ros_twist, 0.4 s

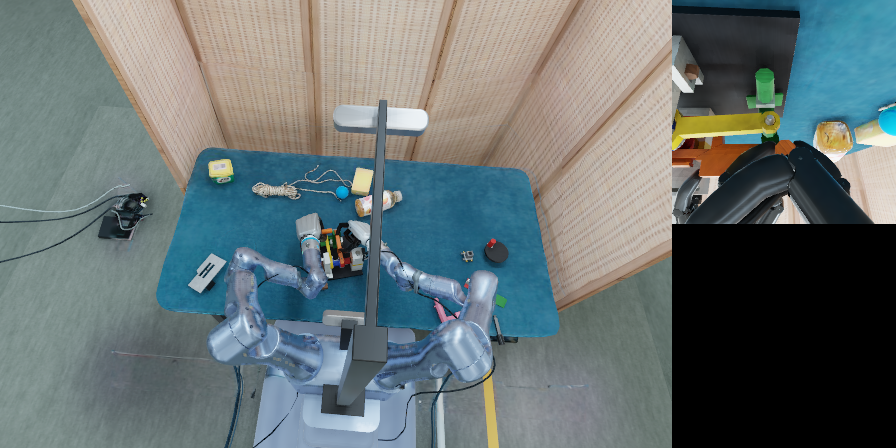R 414 45 103, -26 88 -40, 96 28 0, 49, tips -35 95 119, -52 132 137, -52 87 95, -55 85 65, -70 83 53. L 456 104 85, 27 -66 -70, 94 34 5, 15, tips 19 102 110, 44 112 136, 38 76 82, 48 74 63, 62 70 51. Camera -155 32 1297, 47 2 -88, 8 -100 2

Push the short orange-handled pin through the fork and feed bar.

right_twist: {linear: {x: -0.001, y: 0.001, z: 0.001}, angular: {x: 0.00, y: 0.00, z: 0.00}}
right_gripper: {position: 0.061}
right_thumb: {thumb_x: -0.002, thumb_y: -0.002, thumb_z: 0.002}
right_index: {index_x: 0.000, index_y: 0.007, index_z: 0.001}
right_middle: {middle_x: 0.000, middle_y: 0.000, middle_z: 0.000}
right_ring: {ring_x: 0.000, ring_y: 0.000, ring_z: 0.000}
right_little: {little_x: 0.000, little_y: 0.000, little_z: 0.000}
left_twist: {linear: {x: -0.001, y: -0.007, z: -0.001}, angular: {x: 0.00, y: 0.01, z: -0.01}}
left_gripper: {position: 0.026}
left_thumb: {thumb_x: 0.003, thumb_y: -0.002, thumb_z: 0.007}
left_index: {index_x: 0.001, index_y: 0.005, index_z: 0.002}
left_middle: {middle_x: 0.000, middle_y: 0.000, middle_z: 0.000}
left_ring: {ring_x: 0.000, ring_y: 0.000, ring_z: 0.000}
left_little: {little_x: 0.000, little_y: 0.000, little_z: 0.000}
